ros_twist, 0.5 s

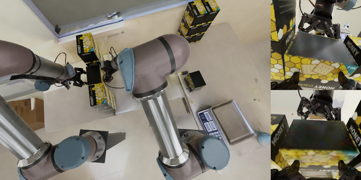R 468 275 302, -10 68 -73, 98 20 4, 88. L 444 376 301, 3 -82 -57, -96 -18 21, 88. Camera 83 1 1175, 29 4 -96, -1 -100 -4

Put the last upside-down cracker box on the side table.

right_twist: {linear: {x: 0.001, y: -0.002, z: 0.056}, angular: {x: 0.00, y: 0.00, z: 0.01}}
right_gripper: {position: 0.088}
left_twist: {linear: {x: -0.001, y: -0.002, z: 0.056}, angular: {x: 0.01, y: 0.00, z: 0.01}}
left_gripper: {position: 0.088}
